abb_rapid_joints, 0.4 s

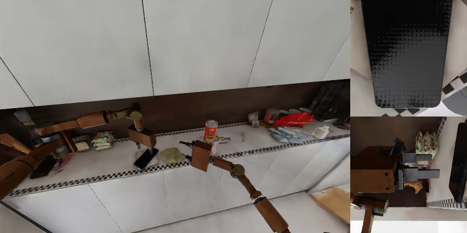R joints 119 -90 -97 -88 84 40 25, 577 -23 128, 46 89 1, 1 0 -100, 84. L joints 5 69 -19 -83 -81 92 -44, 621 194 84, 0 -1 -100, -48 -88 1, 84. Base. Camera 114 3 618, 86 1 -52, 0 -100 -2
T_ROB_R: MoveAbsJ [118.7,-90.5,-97.5,-87.8,84.1,40.2,24.9], vmax, fine, tool0;
T_ROB_R: g_MoveTo 83.7;
T_ROB_L: MoveAbsJ [5.0,68.7,-19.3,-83.1,-81.3,92.5,-44.3], vmax, fine, tool0;
T_ROB_L: g_MoveTo 83.6;
Set_base [0.0,0.0,0.0];

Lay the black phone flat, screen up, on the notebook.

Stop;
